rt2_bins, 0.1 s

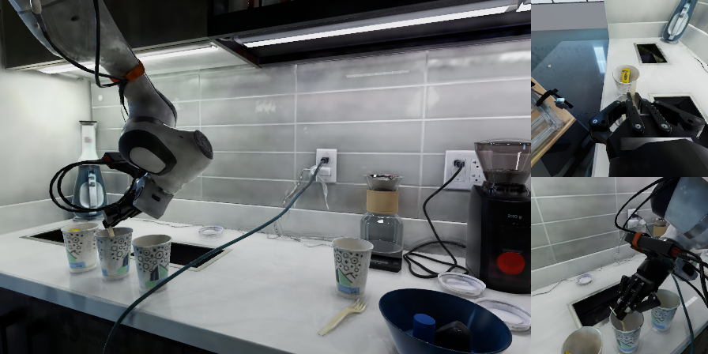R 311 428 136, -49 66 -57, 82 58 -3, 10. Camera 254 -402 327, 52 85 -10, 85 -53 0

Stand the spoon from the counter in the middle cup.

0 128 128 128 128 128 128 183
